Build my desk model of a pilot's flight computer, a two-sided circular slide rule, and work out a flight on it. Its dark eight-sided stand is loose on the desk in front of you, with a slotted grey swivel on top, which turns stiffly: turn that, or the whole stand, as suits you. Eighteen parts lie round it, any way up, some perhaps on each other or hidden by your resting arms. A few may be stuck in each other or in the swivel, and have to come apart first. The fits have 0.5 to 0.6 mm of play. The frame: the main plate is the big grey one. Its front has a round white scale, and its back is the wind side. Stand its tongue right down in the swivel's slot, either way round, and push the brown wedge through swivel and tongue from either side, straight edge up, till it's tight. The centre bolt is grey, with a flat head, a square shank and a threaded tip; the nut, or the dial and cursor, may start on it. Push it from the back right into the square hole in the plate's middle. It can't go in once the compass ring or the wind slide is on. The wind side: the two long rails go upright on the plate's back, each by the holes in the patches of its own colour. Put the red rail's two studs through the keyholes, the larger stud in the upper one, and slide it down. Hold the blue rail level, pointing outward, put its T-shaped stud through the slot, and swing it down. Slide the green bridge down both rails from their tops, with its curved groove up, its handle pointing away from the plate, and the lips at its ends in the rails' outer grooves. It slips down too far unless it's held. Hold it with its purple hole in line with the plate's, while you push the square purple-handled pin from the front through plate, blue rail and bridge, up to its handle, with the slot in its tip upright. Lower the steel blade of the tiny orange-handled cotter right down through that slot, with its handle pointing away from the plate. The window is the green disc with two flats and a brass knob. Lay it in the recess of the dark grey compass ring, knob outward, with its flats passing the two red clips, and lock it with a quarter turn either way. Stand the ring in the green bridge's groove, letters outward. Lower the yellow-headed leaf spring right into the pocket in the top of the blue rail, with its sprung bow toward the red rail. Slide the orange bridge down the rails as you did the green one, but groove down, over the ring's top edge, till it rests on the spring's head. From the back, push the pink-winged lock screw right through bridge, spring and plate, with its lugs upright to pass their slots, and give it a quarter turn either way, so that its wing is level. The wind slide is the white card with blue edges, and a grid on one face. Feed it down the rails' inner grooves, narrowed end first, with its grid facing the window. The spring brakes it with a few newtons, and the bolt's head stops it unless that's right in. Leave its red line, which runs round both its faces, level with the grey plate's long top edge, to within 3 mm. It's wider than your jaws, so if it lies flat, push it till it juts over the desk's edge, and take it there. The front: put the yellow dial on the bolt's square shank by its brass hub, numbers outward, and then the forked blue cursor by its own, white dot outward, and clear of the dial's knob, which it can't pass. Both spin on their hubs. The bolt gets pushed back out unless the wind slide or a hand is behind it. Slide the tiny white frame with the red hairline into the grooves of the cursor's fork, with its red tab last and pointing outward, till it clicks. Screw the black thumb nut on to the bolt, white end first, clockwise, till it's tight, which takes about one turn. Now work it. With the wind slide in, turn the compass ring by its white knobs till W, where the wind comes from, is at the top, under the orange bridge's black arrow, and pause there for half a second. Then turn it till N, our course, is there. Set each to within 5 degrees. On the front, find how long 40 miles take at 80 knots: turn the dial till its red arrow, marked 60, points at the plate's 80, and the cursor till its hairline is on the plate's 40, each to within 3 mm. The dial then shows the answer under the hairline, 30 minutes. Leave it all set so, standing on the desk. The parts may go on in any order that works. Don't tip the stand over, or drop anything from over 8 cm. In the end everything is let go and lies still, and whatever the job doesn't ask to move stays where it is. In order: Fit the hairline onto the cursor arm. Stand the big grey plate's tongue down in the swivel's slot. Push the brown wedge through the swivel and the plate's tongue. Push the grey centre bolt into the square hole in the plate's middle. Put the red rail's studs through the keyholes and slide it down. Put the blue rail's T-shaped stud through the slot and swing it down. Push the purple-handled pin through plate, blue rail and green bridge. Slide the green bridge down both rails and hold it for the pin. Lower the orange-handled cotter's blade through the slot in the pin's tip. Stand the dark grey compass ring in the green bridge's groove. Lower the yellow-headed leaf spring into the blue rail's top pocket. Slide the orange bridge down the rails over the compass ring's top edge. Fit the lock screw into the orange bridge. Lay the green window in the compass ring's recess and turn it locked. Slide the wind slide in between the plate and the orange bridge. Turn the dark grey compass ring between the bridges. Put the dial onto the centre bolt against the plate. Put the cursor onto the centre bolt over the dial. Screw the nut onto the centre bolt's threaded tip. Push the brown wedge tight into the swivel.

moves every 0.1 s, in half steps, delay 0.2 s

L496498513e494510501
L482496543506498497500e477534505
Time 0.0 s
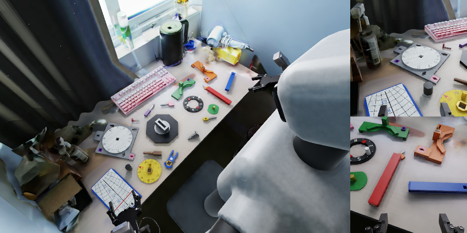C559 R595673403427559534542500591070e648646301 L454668271456525586589502545071e553624182

L468486588509498495500e453566513
L462472623509502495500e431588524
L463454643508504497500e412596535
L467442644504504501500e399592543
L475432633501506506500e396578548
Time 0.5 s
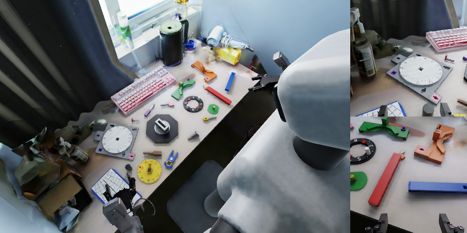C559 R595673403427559534542500591070e648646301 L447666288455525586588496547071e543636185

L482432610497506508500e404560549
L488440581496504511500e421542542
L495458549497502508500e449522526
L499480522e479508511
L501496506
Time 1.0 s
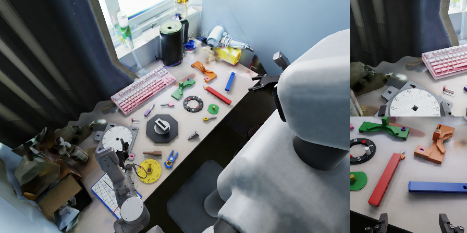C559 R595673403427559534542500591070e648646301 L441653314456525586589501545071e522652195

hold
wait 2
L501506504e498502502
L498520512494504501500e494510513
L493538523490508499500e486520530
L491554536486510498500e480528545
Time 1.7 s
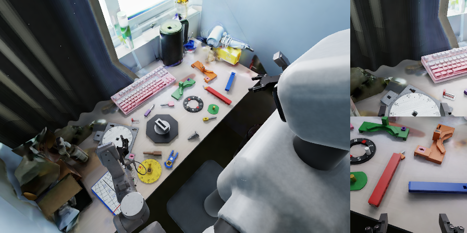C559 R595673403427559534542500591070e648646301 L441653317456526586590503544071e519653197

L491568548481512497500e473532561
L493578560477516495500e466534574
L496584567475518492500e460532585
L501582575472520490500e455528596
L506576580472520488500e450520602
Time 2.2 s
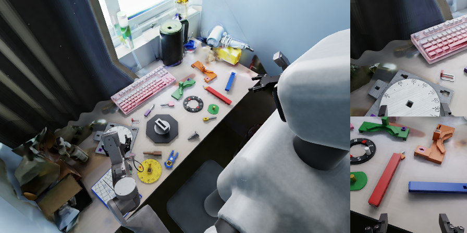C559 R595673403427559534542500591070e648646301 L440671327467543584594508532071e513660211

L510566583470520488500e447512607
L514556583470520488500e445502609
L518538580470518488500e447492609
L517524572470514490500e449482605
L514506567475512492500e454474596
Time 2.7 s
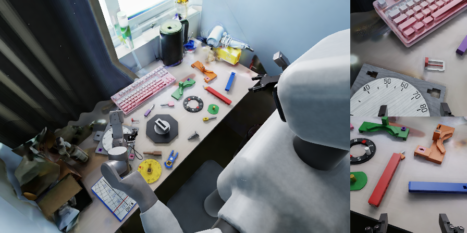C559 R595673403427559534542500591070e648646301 L442691345487569571599505513071e501663236

L510498557475510494500e458470587
L507490547479506495500e465468576
L506484540483504496500e473472561
L504484528488502500500e480476543
L503488520e490486526
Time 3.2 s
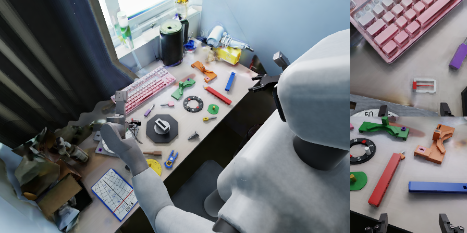C559 R595673403427559534542500591070e648646301 L445693358498584554600500504071e491657256

L501494510e496494511
hold
hold
hold
hold
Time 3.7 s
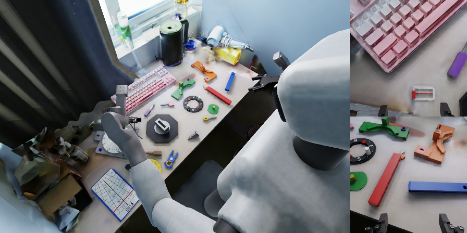C559 R595673403427559534542500591070e648646301 L445691361498586550600501503071e489655262

L501506504500502498460
L501512508500506498460
L500518512500508500460
L498518512500506500478e484492498
L500516512500504500490e479492495
L494514503
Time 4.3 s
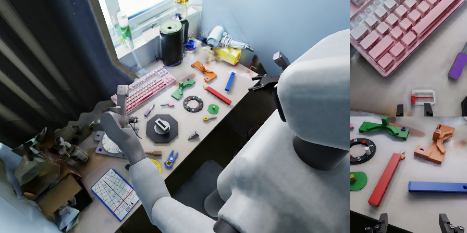C559 R595673403427559534542500591070e648646301 L446694363501586551600500499023e488654263

L498512502
L499510504
L501510508
L501508508e490494498
L501506506e487494496
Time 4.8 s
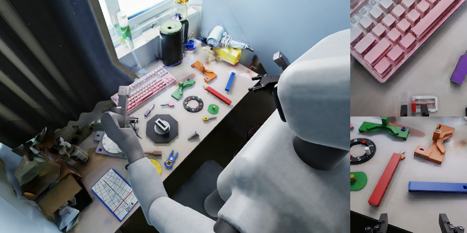C559 R595673403427559534542500591070e648646301 L445698364501587550600500498017e486653262

L494508499
L496504501500502500483
L498500502500502500483
L498500500500500500493
hold
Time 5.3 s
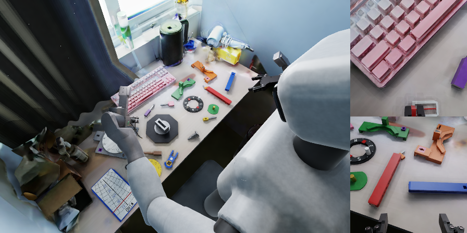C559 R595673403427559534542500591070e648646301 L446699365502586550600500497006e485652262

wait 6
L500492500
L500484500
L500478500
L498478502
L498486502
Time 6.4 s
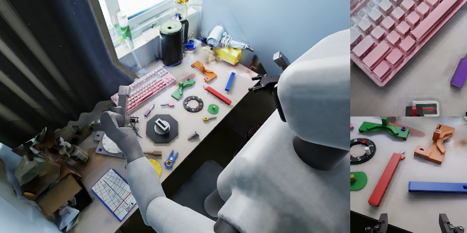C559 R595673403427559534542500591070e648646301 L446697365502587550600499497005e484652262

L498494500
hold
hold
L503496504e498498500
L508488511503504504496e496498501
L514478524507506505496e492496501
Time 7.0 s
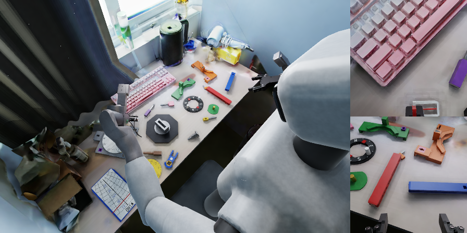C559 R595673403427559534542500591070e648646301 L445695365502587550600500497005e483651262

L521468533509508507496e488492502
L528462540511510508496e486490502
L539458545511512508496e484488502
L549456545511514508496e480486503
L559456546513516508496e478484501
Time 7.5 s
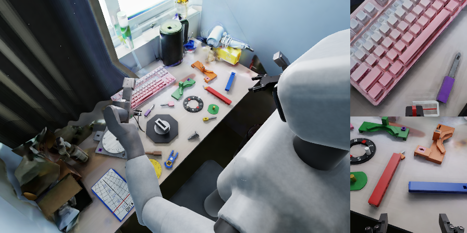C559 R595673403427559534542500591070e648646301 L451689373501583556600504492005e481650262

L567460541511516508496e478482499
L576466535509518507496e476482502
L585474528509518505496e476480500
L589484515507516505496e475480498
L591496503503516504496e475480498
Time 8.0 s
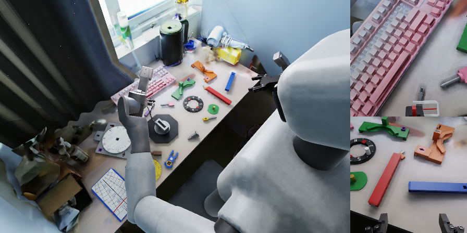C559 R595673403427559534542500591070e648646301 L469679383506576564597510479005e476646262

L592508492498516502496e476478500
L586518481494516501496e476478500
L580526470492514499496e478478499
L573532463490510499496e479478497
L566538456488510502496e479480497
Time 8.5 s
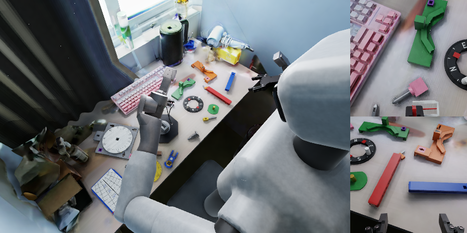C559 R595673403427559534542500591070e648646301 L492681382515576563594509466005e470641262

L557540449486510502496e481480497
L549540446486508500496e483482496
L539538448486506500496e485484496
L529534453488504502496e487486496
L522528460490504501496e490488498
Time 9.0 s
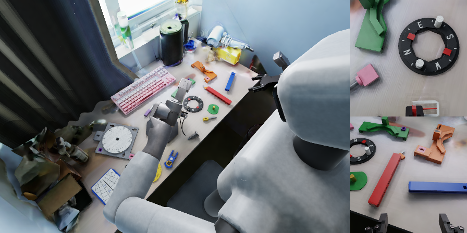C559 R595673403427559534542500591070e648646301 L508690370521583552591503459005e465636261

L516520469492502501496e494492499
L508510483e496496499
L503504493e498498500
hold
hold
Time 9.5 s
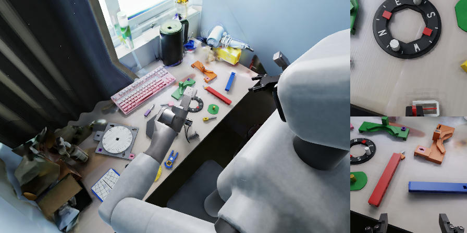C559 R595673403427559534542500591070e648646301 L512696362521586546591500458005e464634260

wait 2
L500502500
L500504498498502500496
L500510498e489480510
L498512500e490478512
L494510501
L496508501
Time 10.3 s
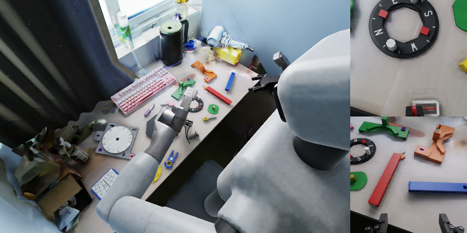C559 R595673403427559534542500591070e648646301 L513697362522586545590500457005e463632261

L498506500
L500504500e493484509
Le493484509
L494500501
hold
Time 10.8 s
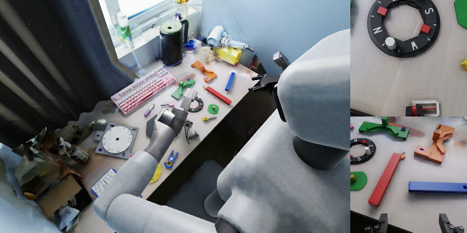C559 R595673403427559534542500591070e648646301 L513699362522587545590500457005e461630262

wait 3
L500502500500500502514
L500500500500500502510
L502500500500500500507
L504500499
L504500499
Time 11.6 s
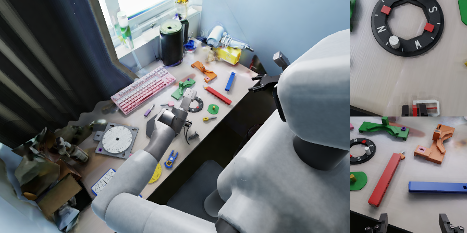C559 R595673403427559534542500591070e648646301 L512699362520587545590501457014e461629262

L504500499
L504496497
L501492496
L497482490
L492476487e481470497
L493478493e482466503
L492486497
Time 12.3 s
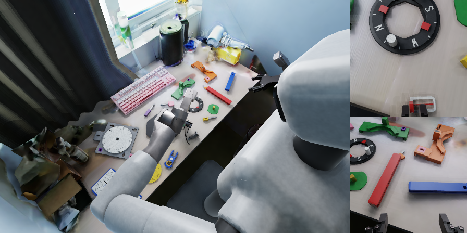C559 R595673403427559534542500591070e648646301 L512697360521587545590500457014e460629261

L495494497
hold
hold
hold
L482470485e482474487
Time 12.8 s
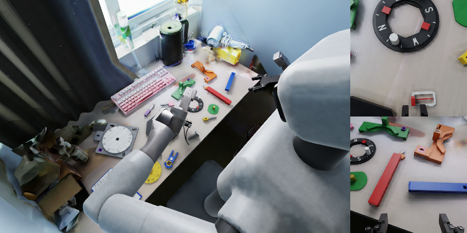C559 R595673403427559534542500591070e648646301 L511694360521587545590501457014e456621258

L452406448e452422448
L433356419e439382414
L447374429503500506500e456400422
L477440467e484452462
L495486495
hold
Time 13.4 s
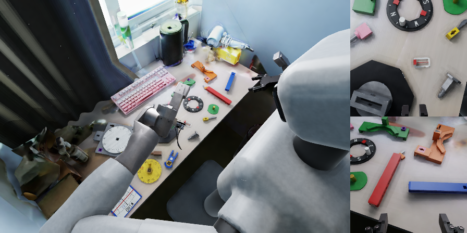C559 R595673403427559534542500591070e648646301 L502672346521587545590500457014e449607248

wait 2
R498502502e500502502
R489504508e497504507
R479508519504498497500e496508517
R468512527508498497500e494512525
R455514535510498497500e491516532
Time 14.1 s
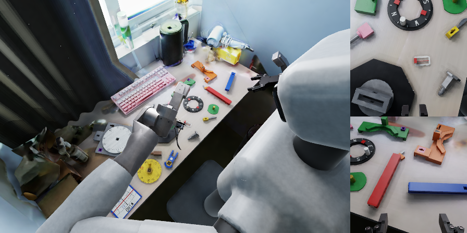C559 R594674404427559534542500591070e648647302 L502671345520587545590501457014e448605247

R443514541510496497500e486520541
R432512548513494494500e483522551
R421508556517494493500e482520557
R412502560521492491500e479520564
R404496563525492488500e476518568
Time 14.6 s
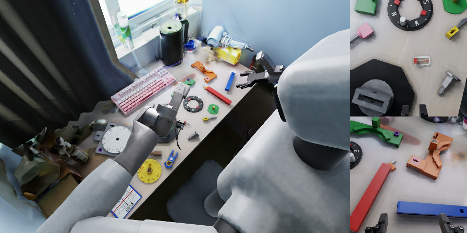C559 R581678415430560538540488591070e645651312 L502671345520587545590501457014e448605247

R397486566531492489500e475514575
R393478566534490487500e473510579
R388466565538490484500e470504583
R387448567544490483500e468498588
R386436563550488484500e468492588
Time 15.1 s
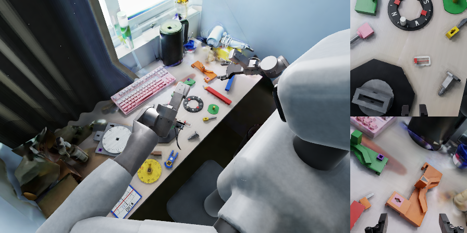C559 R557676432434556550531460586070e639654329 L502671345520587545590501457014e448605247

R388420561556488484500e468484588
R391408553560490483500e468476588
R393392544564488482500e470468587
R400384533568488484500e474462583
R406376520575486485500e477454578
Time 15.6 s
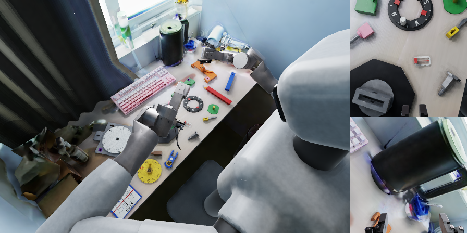C559 R530657448437536569515419557070e631650351 L502671345520587545590501457014e448605247

R411376503574486483500e481448574
R420378492576484483500e484442569
R428382478579482484500e489438564
R438398467577482485500e494436555
R449414455574480483500e499434549
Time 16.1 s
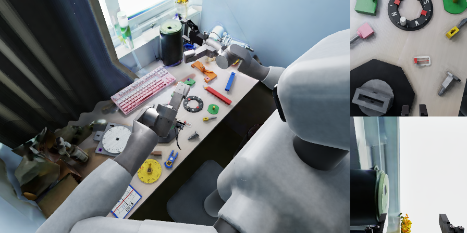C559 R507625449431495572499400492070e627638369 L502671345520587545590501457014e448605247

R460430447574480481500e504432542
R472452446570480480500e509434535
R484474446566478478500e512436527
R497492450561478477500e517438520
R507512454555478476500e518442515
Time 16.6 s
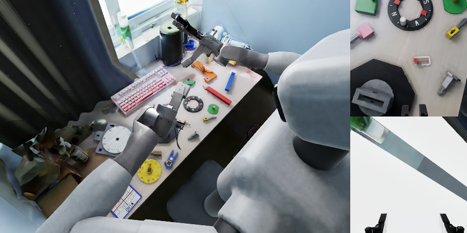C559 R495607433414467539493432427070e628621380 L502671345520587545590501457014e448605247

R518528461551478474500e522446509
R530542469545480475500e523452505
R539548478539482474500e524456500
R544554481535484475500e524460496
R549554489529484476500e523466495
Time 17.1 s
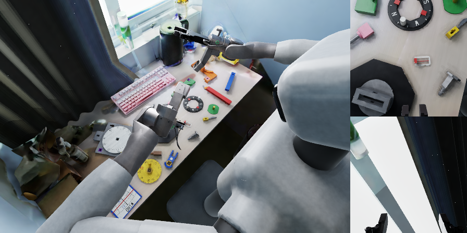C559 R499614422403475508500469405070e632609383 L502671345520587545590501457014e448605247

R551556490525486476500e521472493
R552550496521490479500e521476493
R550546497515490482500e519480493
R544538499512492486500e515486494
R536530501508494489500e511490494
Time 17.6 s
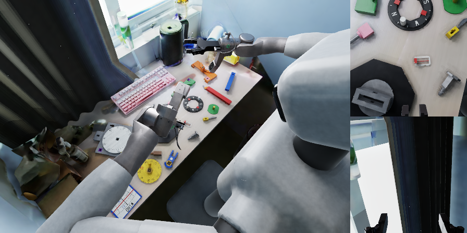C559 R513630417401498489511491401070e638601381 L502671345520587545590501457014e448605247

R526522500507496491500e509492495
R514512502503498493500e506494497
R507504503e502498500
R503500504
hold
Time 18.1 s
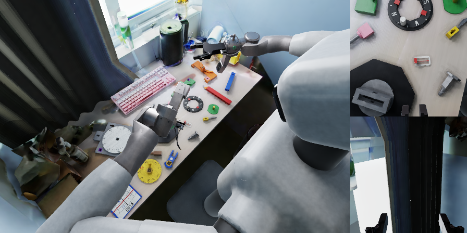C559 R518635417401506486514495401070e640599380 L502671345520587545590501457014e448605247

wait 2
R492512487502496498500e494502503
R470540446504482487500e476504514
R441576391508462475500e450506528
R429598349515446465500e425504537
R438616327522438458500e407498538
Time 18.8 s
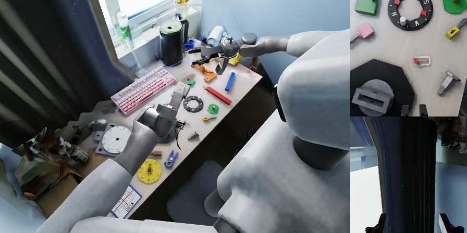C559 R513644406405517473526497404070e634599383 L502671345520587545590501457014e448605247

R462626328532432455500e394490536
R490626348540430454500e385480529
R512616387548436455500e386470521
R526600429550442458500e395464512
R529576465548450467500e408466504
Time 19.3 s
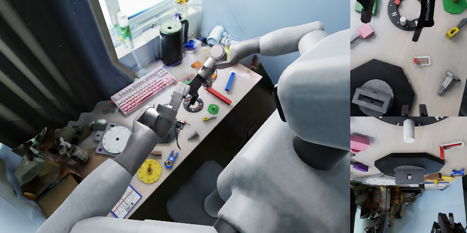C559 R507675371443560443571500429070e613598390 L502671345520587545590501457014e448605247

R523552491539462476500e429470498
R514526500524478486500e457480496
R504508501509490495500e482490499
hold
hold
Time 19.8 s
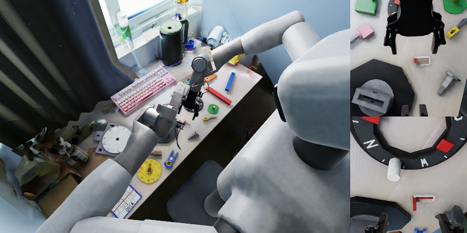C559 R513691365478586454590500456070e595591391 L502671345520587545590501457014e448605247

hold
hold
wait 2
R497504496500500500460
R499510492500498500460
R499510492500500500460
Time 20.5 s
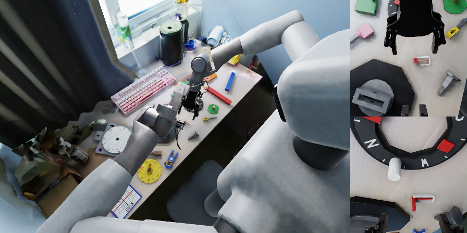C559 R513691365479587455590500457064e594591391 L502671345520587545590501457014e448605247

R501510492500500500478e479482497
R501512492500498500490e477480495
R501510496
R497510494
R497508494
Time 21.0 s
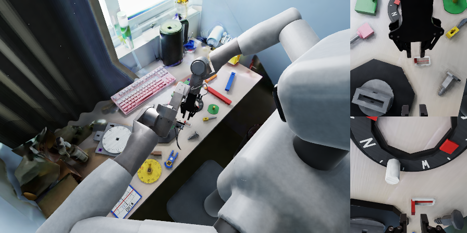C559 R513693364479587455591500459018e591589390 L502671345520587545590501457014e448605247

R501510494
R501510494
R501508494e488496498
R499508496e486496498
R498506498
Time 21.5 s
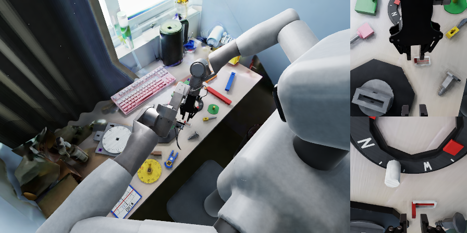C559 R513695362479587454591500459018e590590390 L502671345520587545590501457014e448605247

R497506496
R499508494
R499510494
R499510494
R499508494
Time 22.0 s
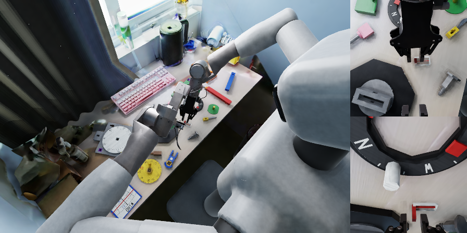C559 R512697362479587455591500459018e588589390 L502671345520587545590501457014e448605247

R499508494
R499508496
R502504498500500498482
R502502500500500498482
R500502500500500500492
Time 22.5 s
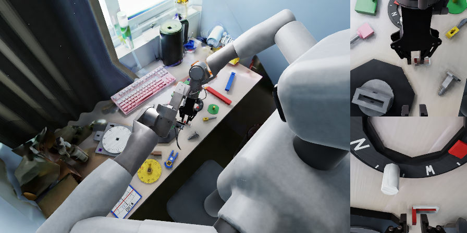C559 R512698361480587455591500459013e587590390 L502671345520587545590501457014e448605247

hold
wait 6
R502494500
R502486500
R500480500
R498478502
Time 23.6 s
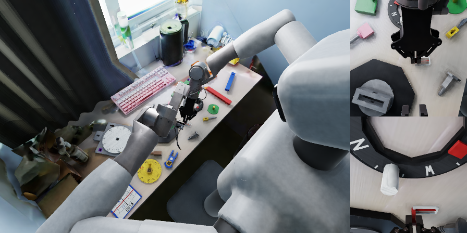C559 R512698361480587454591500459004e587590390 L502671345520587545590501457014e448605247

R498484502
R498492500
R498494500
R498496500
R498496500
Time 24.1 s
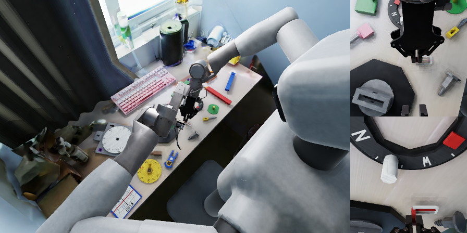C559 R512695361480587454591500459004e588589390 L502671345520587545590501457014e448605247

R498496500
R498496500
R498496500
R498496500
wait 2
L502500502502500498500e499502496
L505500507505498493500e501512490
L508500513508494487500e503526481
L509500519511492480500e506538473
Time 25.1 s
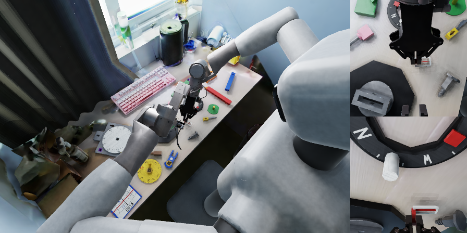C559 R512695361480587454591500459004e588588390 L502671346521586546590500457014e448606246

L507502521517490475500e509548464
L501504522518486473500e513556454
L493506519520484473500e519560449
L482506517522482472500e525560440
L471512508523482474500e530558431
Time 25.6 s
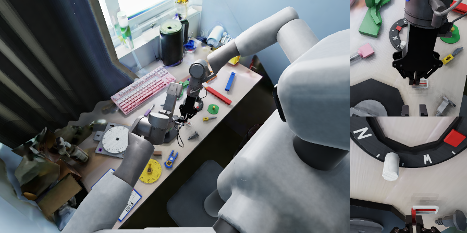C559 R512695361480587454591500459004e588588390 L504670352533573560592489463014e451617238

L461516498523482478500e535552424
L451524483522482483500e539544419
L447532467520484487500e542534415
L446540451519486493500e546522412
L450544437516490498500e546512414
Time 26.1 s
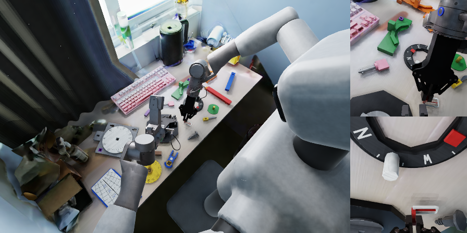C559 R512695361480587454591500459004e588588390 L496671353535550579594479472014e459629221

L458548423512494502500e544500417
L469550414509500509500e541490423
L482552408506506511500e538482430
L494550406504508512500e533476436
L502548405500512512500e528470445
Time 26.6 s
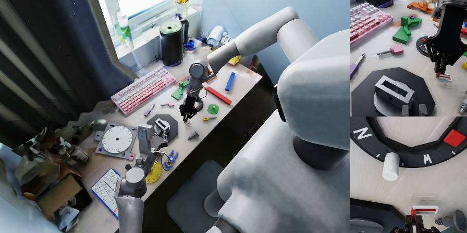C559 R512695361480587454591500459004e588588390 L486681337531538587595487472014e469631201

L513546407498516512500e522468454
L516540415498516510500e517470463
L519534424497516508500e514472470
L517526437497514508500e511476476
L513520454497510507500e506480483
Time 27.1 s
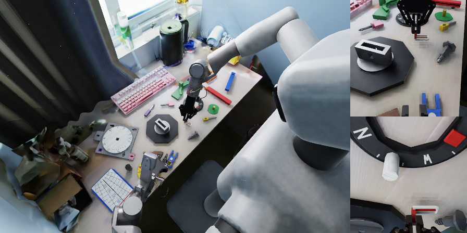C559 R512695361480587454591500459004e588588390 L489690315539540583591498459014e475624189

L508512471496506503500e503488492
L502506488e501494496
L499502496
hold
hold
